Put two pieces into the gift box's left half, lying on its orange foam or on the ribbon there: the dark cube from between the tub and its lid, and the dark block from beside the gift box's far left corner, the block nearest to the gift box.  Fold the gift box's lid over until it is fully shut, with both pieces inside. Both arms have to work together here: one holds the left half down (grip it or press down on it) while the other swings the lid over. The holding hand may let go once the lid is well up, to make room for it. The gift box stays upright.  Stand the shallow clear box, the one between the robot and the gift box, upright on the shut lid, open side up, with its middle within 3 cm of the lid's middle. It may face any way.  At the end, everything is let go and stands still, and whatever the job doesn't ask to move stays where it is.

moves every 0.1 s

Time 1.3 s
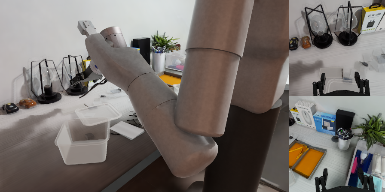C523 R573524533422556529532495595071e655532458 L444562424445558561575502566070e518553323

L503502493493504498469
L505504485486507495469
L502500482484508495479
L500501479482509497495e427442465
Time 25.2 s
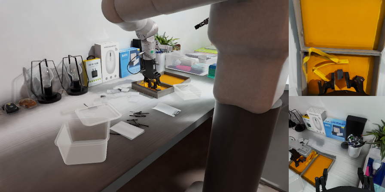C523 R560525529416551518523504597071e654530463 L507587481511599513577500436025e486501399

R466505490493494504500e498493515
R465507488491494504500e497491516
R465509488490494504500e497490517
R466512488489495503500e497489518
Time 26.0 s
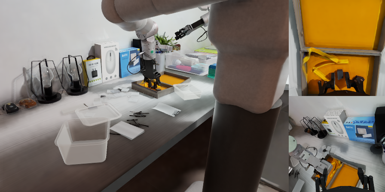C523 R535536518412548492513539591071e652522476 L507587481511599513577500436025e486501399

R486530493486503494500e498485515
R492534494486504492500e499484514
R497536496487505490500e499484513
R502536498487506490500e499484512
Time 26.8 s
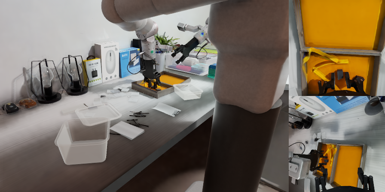C523 R536564514426565485541562567071e651510485 L507587481511599513577500436025e486501399

R518528502492506490500e500488506
R517524502494506490500e501490505
R515519502496505492500e500492504
R512513501497503494500e500494503
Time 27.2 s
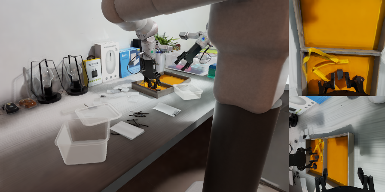C523 R542573514433573484554562558071e651506487 L507587481511599513577500436025e486501399

R508508502498502496500e500496502
R503503502e500498501
hold
hold
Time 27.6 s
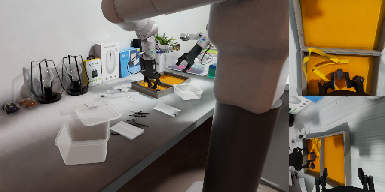C523 R543574515435574484556561556071e651506487 L507587481511599513577500436025e486501399

hold
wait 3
R499503499500500500464 L500494500
R498507498500500500464 L500488500
R498507498500500501475 L500488501
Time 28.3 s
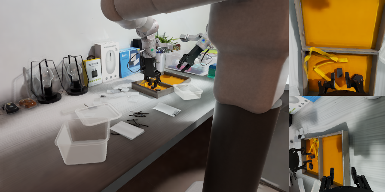C523 R543576515435574484556561556039e651506487 L507585481511599513577500436025e485500399

R497506498499500501493 L501489498502500499500
R497507498 L503489494503500498500
R497507497e497500502 L501490494502500498500
R497505497e498498503 L503494492503501496500
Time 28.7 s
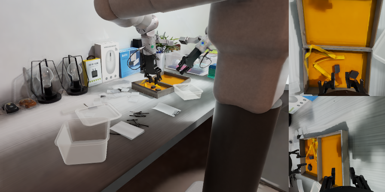C523 R542579514435574484556562556035e650508487 L508581479513598516576501435025e481499395

R499504499 L505498489505501495500
R498504500 L505501485506501494500
R498505499 L507501485505501494500e483504477
R497504498 L506500485505501494500e485502477
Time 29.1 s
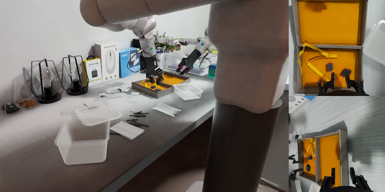C523 R542581514435574484556561556035e649508487 L511580475521595524575500434025e475502386

R497504498 L504500485505502495500
R497505497 L505501485505501494500
R497505497 L506501486505501494500
R497504498 L506501485505501494500
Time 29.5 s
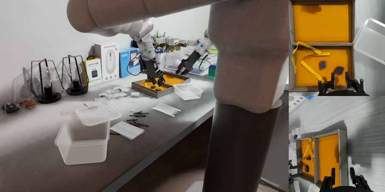C523 R542582514435574484556561556035e649510487 L512580470527591530574501432025e471504377

R497503498 L506501485505501494500
R497502498e498498502 L505501486505501495500
R498503498e498497503 L505501487505501495500
R499501499 L504501491503501496500
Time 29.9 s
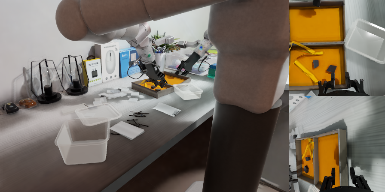C523 R541584513435574484556562556035e648510487 L515580465534586537572501431025e468507367

R499501499 L503504492502500497500
R498502499 L504504493503500497500
R498502498 L504506492503500497500
R498502498 L503505493503501497500
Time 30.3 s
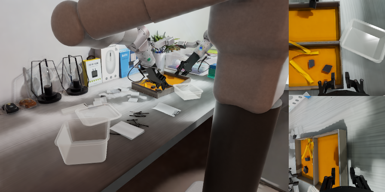C523 R541584513435574484556561556035e648510487 L516581462538583541572501430025e467509363

R498502498 L502504494502501498500
R498502498 L501505497
R498501498 L502506499
R499502499 L501507500
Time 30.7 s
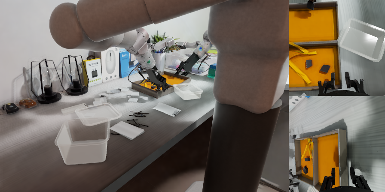C523 R540585513435574484556561556035e648510487 L517582461539582541571501430025e467510361

R499502498 L501507501
R498502498 L501507501
R498501498 L502506501
R498501498 L501505500
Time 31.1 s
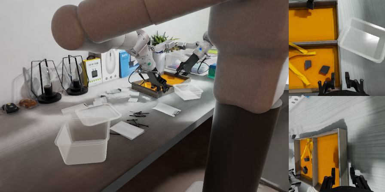C523 R540586512435574484556562556035e648511487 L517584462539582541571501430025e468511362

R499501499 L501505500
R499502498 L500505501
R499502498 L501506501
R498502498 L501506501
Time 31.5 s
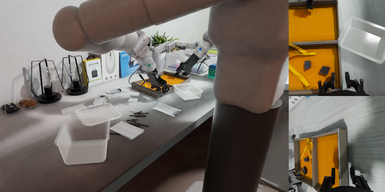C523 R540586512435574484556561556035e647511487 L518585462539582541571501430025e468512362

R498502498 L501506500
R498502498 L501506500
R499501498 L501506501
L501505500
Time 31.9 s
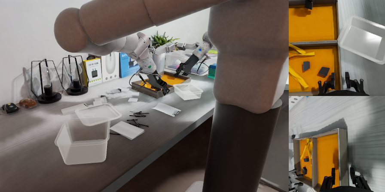C523 R540586512434574484556562556035e647512487 L518587462539582541571501430025e468512363

L501503500
L500502500
hold
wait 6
L500500500500500499475
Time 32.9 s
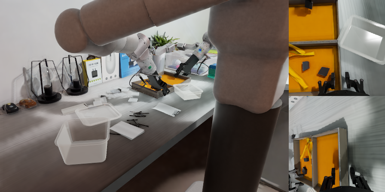C523 R540587512435574484556562556035e647512487 L518587462539582541571501430020e468513363

L500500500500500499475
L500500499500499500486
hold
hold
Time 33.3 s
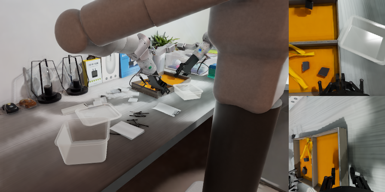C523 R540587512434574484556562556035e647512487 L518587462539582542571501430004e469513363

hold
L499500501
L497500503
L496500504
L495500505
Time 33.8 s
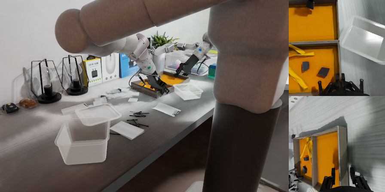C523 R540587512434574484556562556035e647512487 L517587463540582542572501430004e469513363

L497500503
L498500502
hold
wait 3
R497501500
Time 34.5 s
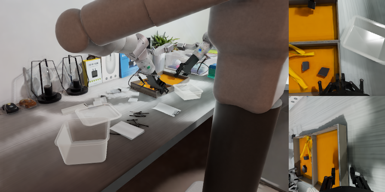C523 R539587511434574484556562556035e647512487 L517587464540582542572501430004e469513364

R494501500501499500500 L498500501
R493500500 L498500502
R493500500 L498500502
R493500500
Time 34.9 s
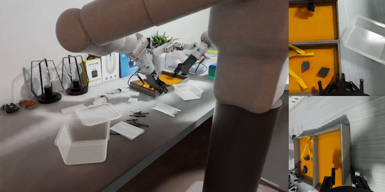C523 R537587511435574484555561557035e645514487 L516587464539582542572501430004e469513364

R493500500500499500500
R495496500
R497491500
R498488499
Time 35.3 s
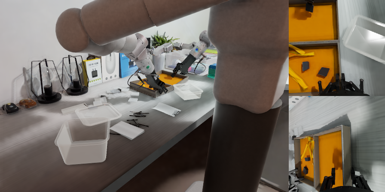C523 R536586511435574484555561557035e645514488 L516587464539582542572501431004e469513364

R497486499
R497485498
R496484498e501490505
R494483497e500490506
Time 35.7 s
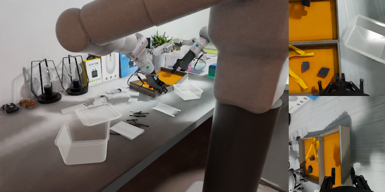C523 R535581511435574484556561557035e645512489 L516587464539582542572501431004e469513364

R494483497
R495488498
R496489499500500500504
R495487498
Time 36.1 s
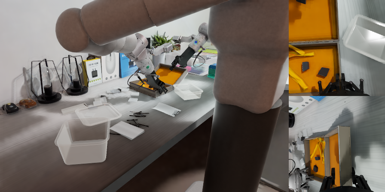C523 R533576510435574483555561556037e645510490 L516587464539582542572501431004e469513364

R494485498501500501500
R494485498502500501500
R494485498503501500500
R493484498504501499500
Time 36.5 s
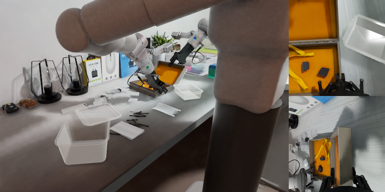C523 R531571508435575486556559557038e645509490 L516587464539582542572501431004e469513364

R494487498503500500500
R492487498504500499500
R492488498505501498500
R489486494505500498500
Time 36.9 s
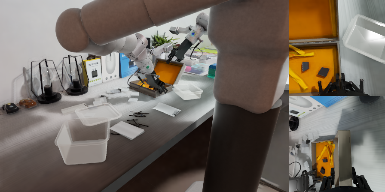C523 R528567508437577492559554560038e644508491 L516587464539582542572501430004e469513364

R490488493505500498500
R492490495503500499500
R492491494503500499500
R490492494505501498500
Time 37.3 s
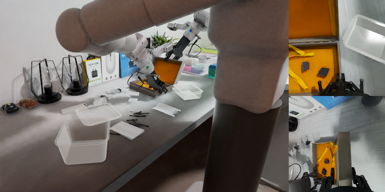C523 R526564506440580497561548563038e642509492 L516587464539582542572501430004e469513364

R487490491505500498500
R487490490505500498500
R490492493504500499500
R489493492504499499508
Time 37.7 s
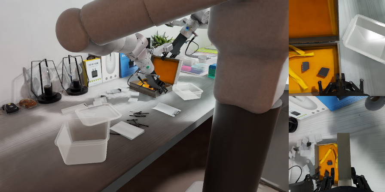C523 R522561503443582503563542565040e637512493 L516587464539582542572501430004e469513364

R488495492504500497508
R486494489504500498505
R485494489505500498500
R489496492504500498500
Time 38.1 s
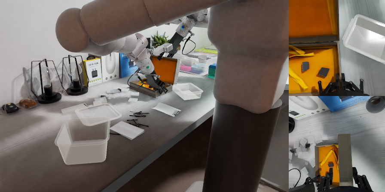C523 R518560500447584509566534567046e631515494 L516587464539582542572501430004e469513364

R489496491503499499500
R491498493504500498500
R491499491504499498500
R491499491503499499500e488496505
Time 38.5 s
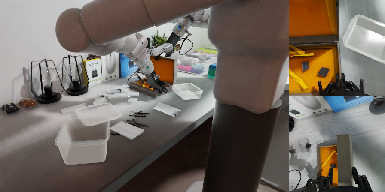C523 R515559498449585513567529569046e626518494 L516587464539582542572501430004e469513364

R492499493503500499500e490493507
R493498496504500499500
R494498497503500499500
R494500495502499498506
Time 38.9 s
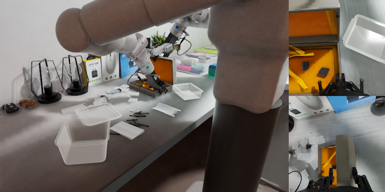C523 R512560495451585517567525570047e622516496 L516587464539582542572501430004e469513364

R495500496502499498506e491492506
R495500496e493488507
R497499499502500499500
R497500500503500499500
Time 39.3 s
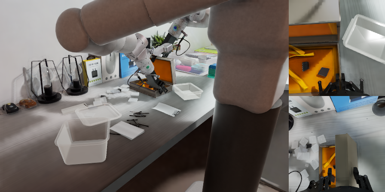C523 R511560494452586519567522571051e619514497 L516587464539582542572501430004e469513364

R496501498502500498500
R497501497e492490506
R496501497501500499500e493487507
R497499501503500499500
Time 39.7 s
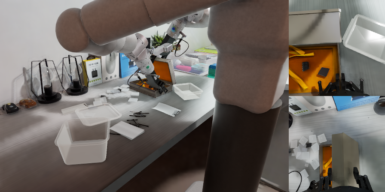C523 R510561492454587521568519571051e616512499 L516587464539582542572501430004e469513364

R496499500503500499500
R496501498
R497502497501500498500e492489505
R498501498e492486507
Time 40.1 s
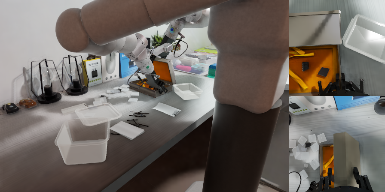C523 R509562490456587522568516571051e613511500 L516587464539582542572501430004e469513364

R497497502
R498497503
hold
hold
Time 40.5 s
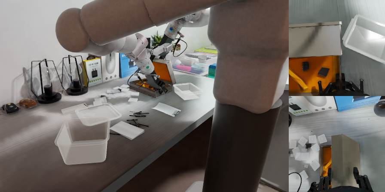C523 R508561491456587523568515571051e612509500 L516587464539582542572501430004e469513364

hold
L500500500500500500525
L500500500500500500525
L500500500500500500519
hold
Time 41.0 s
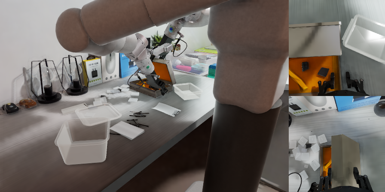C523 R508561491456587523568516571051e612509500 L516588464539582542572501430027e469513364

hold
hold
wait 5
R500501500501500500519 L498495498
R500502500502500499519 L495490496
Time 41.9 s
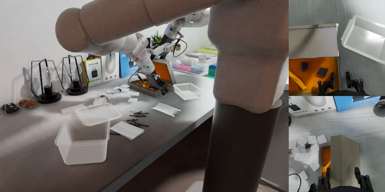C523 R508561491456587523569515571058e612509500 L517587464540582541571501430027e469513364

R499502499502500498512 L493486495
R498502498e493490504 L492485496
R498501498e495487505 L494489497
R499499501502500499500 L493490497
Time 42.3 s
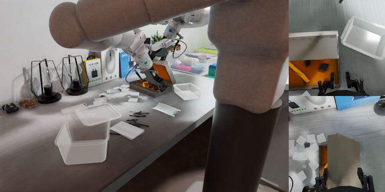C523 R508562490458587525569513571070e610506501 L514582461540582541571501430027e467510361

R499499501 L492488495
R498501499502500499500 L491486494
R498502499502500498500e492491503 L491487494
R498502499e493488504 L493490496
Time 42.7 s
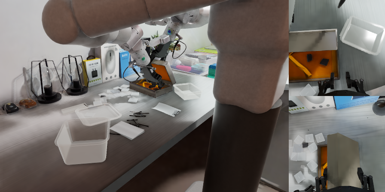C523 R508563490460588526569510571070e608505502 L512578459540582541571501430027e465507357

R497500500503500499500 L491492494
R496501498503500499500 L490493492
R495503495502499498500 L488493491
R495503496e487491502 L489493491
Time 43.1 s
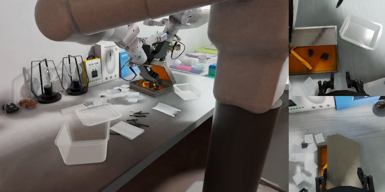C523 R507564489462588529570507572070e604503502 L509576455540582541572500430027e464505353

R495503496502500498500e487488502 L488494490
R496500498503500499500 L490495492
R494500496503499499500 L490495492
R495503495503499498500 L490495491
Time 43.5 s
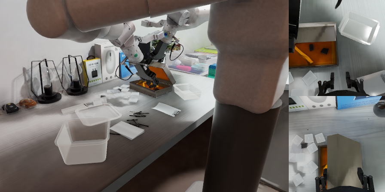C523 R506565488464588532570503572070e600501503 L506574452540582541572500430027e464503349

R494504494503500497500e483491500 L487495490
R495504494502500497500e482488500 L487496490
R494501497503499498500 L488496490
R494501497503500499500 L490496491
